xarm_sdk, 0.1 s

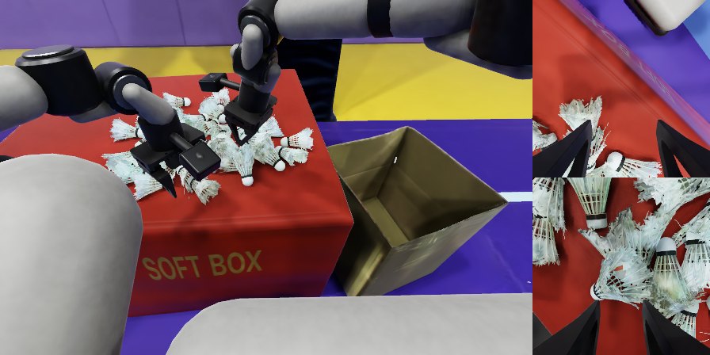R 522 96 541, 13 23 -96, 88 -47 1, 34. L 385 198 541, -9 -10 -99, -73 69 0, 51. Base. Camera 61 59 890, 69 -2 -72, -2 -100 0
right.set_servo_cartesian([521.6, 96.2, 541.0, 179.5, -15.3, 62.2])
right.set_gripper_position(317)
left.set_servo_cartesian([384.6, 197.9, 540.9, -179.8, -7.9, -133.5])
left.set_gripper_position(482)
base.move(0.0, 0.0, 0.0)

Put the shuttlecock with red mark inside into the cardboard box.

right.set_servo_cartesian([521.8, 96.2, 541.2, 179.5, -15.3, 62.2])
right.set_gripper_position(322)
left.set_servo_cartesian([384.9, 197.7, 541.0, -179.7, -7.8, -133.4])
left.set_gripper_position(487)
base.move(9.2, -2.4, -0.1)
